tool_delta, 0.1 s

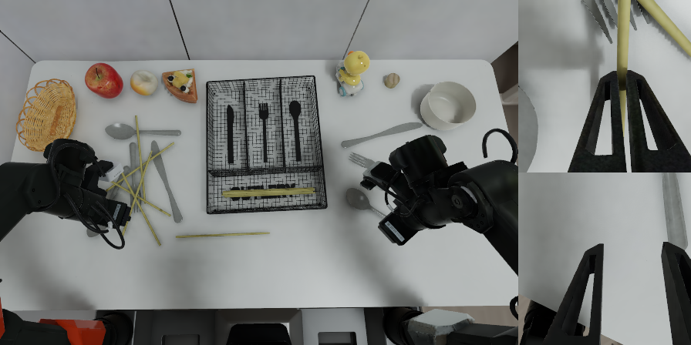R 265 601 78, 0 100 0, 76 0 64, 26. L -282 672 89, 26 96 -6, 94 -26 -22, 3. Camera 699, 1 96 27, 100 -1 0

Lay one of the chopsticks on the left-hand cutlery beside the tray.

R500500500500500500501 L500504487500500500497
